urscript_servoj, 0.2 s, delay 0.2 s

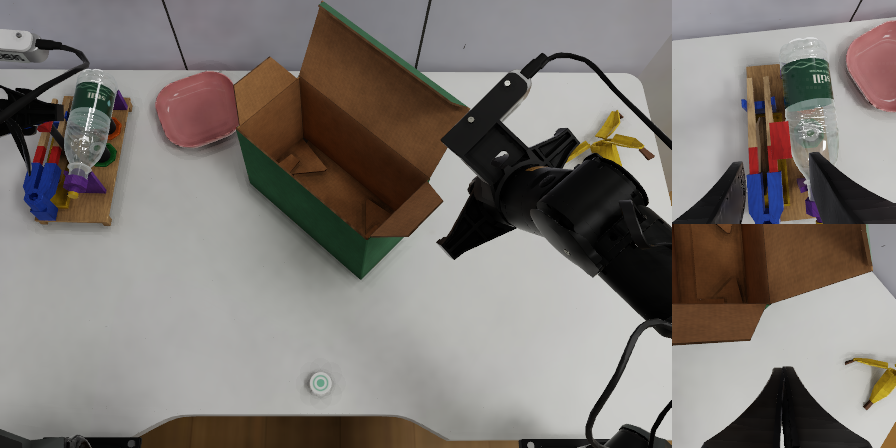R joints 39 72 -65 -18 59 -1, 286 -161 274, 51 10 -86, 62 -73 29, 0. L joints 17 98 -76 -11 42 24, 432 400 193, 51 1 -86, -2 -100 -2, 41. Camera -5 2 856, 39 -1 -92, 0 -100 1
servoj([0.6725, 1.2610, -1.1419, -0.3226, 1.0332, -0.0185]) # right
rq_move(255) # right
servoj([0.2954, 1.7124, -1.3349, -0.1873, 0.7407, 0.4178]) # left
rq_move(156) # left

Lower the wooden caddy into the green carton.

servoj([0.6714, 1.2602, -1.1419, -0.3214, 1.0318, -0.0206]) # right
servoj([0.2967, 1.7126, -1.3372, -0.1945, 0.7656, 0.4201]) # left
rq_move(155) # left
